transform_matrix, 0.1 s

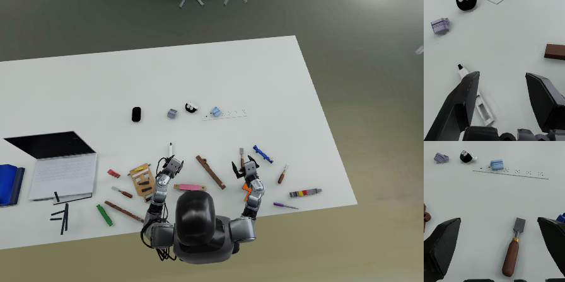R 309 -200 98, 91 29 -30, 30 -95 -3, 82. L 345 118 72, 80 -38 -47, -55 -79 -29, 49. Camera 24 -35 1083, 38 -3 -93, -7 -100 0
right matrix: 0.292 0.296 0.910 0.309 0.059 -0.955 0.292 -0.200 0.955 -0.031 -0.296 0.098; gripper: 0.082
left matrix: 0.257 -0.548 0.796 0.345 -0.483 -0.786 -0.385 0.118 0.837 -0.286 -0.467 0.072; gripper: 0.049

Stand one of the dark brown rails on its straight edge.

left matrix: 0.202 -0.666 0.718 0.342 -0.619 -0.655 -0.433 0.108 0.759 -0.357 -0.545 0.067; gripper: 0.048
